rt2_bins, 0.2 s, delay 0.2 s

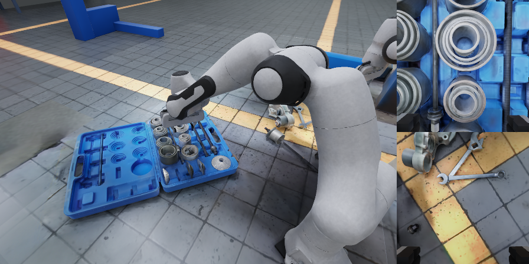R 329 -306 312, -1 1 -100, -1 -100 -1, 78. L 644 455 137, -1 0 -100, -17 -99 0, 78. Camera -43 746 759, 66 -36 -66, -48 -88 0

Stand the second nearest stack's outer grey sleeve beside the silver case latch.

0 128 128 128 128 128 128 0 127 127 117 128 128 128 0
